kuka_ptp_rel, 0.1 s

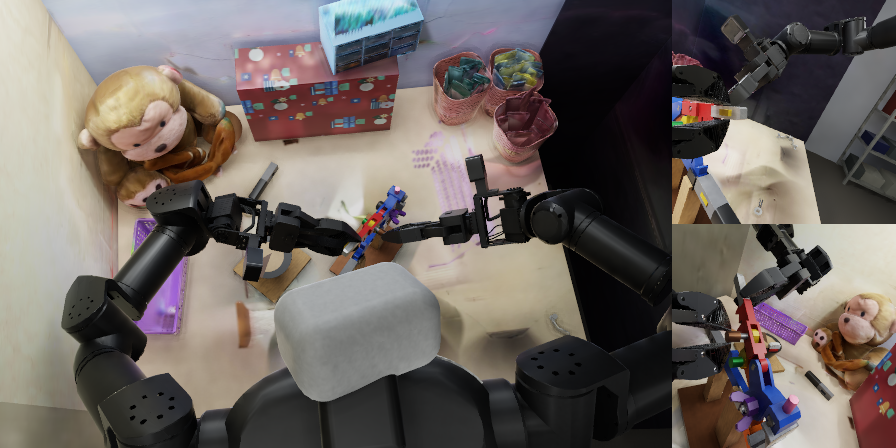R joints -46 -68 69 -103 -99 34 31, 373 -110 201, 10 91 -40, 46 -40 -79, 13. L joints -47 36 -64 -69 -11 -66 -31, 356 -38 231, -23 -94 -26, -37 33 -87, 16. Camera 6 15 1266, 35 -2 -93, -10 -99 -2

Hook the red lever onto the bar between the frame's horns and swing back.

R: PTP_REL {A1 -0.15, A2 0.37, A3 -0.03, A4 0.25, A5 -0.06, A6 0.15, A7 -0.16}
R: GRIP(0.0)
L: GRIP(16.1)
